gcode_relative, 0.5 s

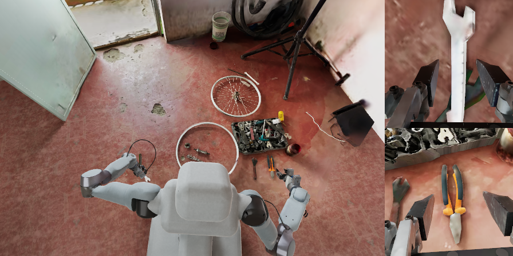R 292 -618 153, 68 0 -73, 0 -100 0, 58. L 212 437 22, -14 -13 -98, -70 71 0, 42. Camera -21 31 1557, 40 2 -92, 6 -100 0

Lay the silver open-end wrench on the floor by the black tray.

T2 G91 G1 X0.3 Y0.3 Z-5.7 A0.0 B0.0 C0.0 S40.8
